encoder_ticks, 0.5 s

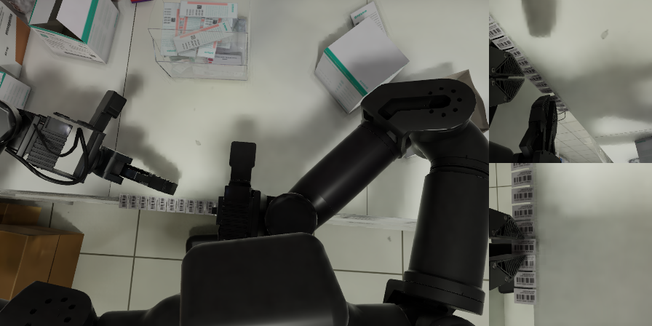R joints 89 -161 -70 -147 -166 -47 -78, 182 17 17, 1 0 -100, -12 -99 0, 19. L joints -48 75 -48 -111 135 82 10, 240 163 78, -28 -70 -66, -33 -58 75, 2. Camera 150 5 849, 18 0 -98, -3 -100 0
3060,213,1255,378,158,1517,1158,19,1503,2898,1500,789,3587,2975,2163,2

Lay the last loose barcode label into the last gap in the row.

3066,208,1261,381,166,1515,1160,15,1503,2898,1500,789,3587,2975,2163,2
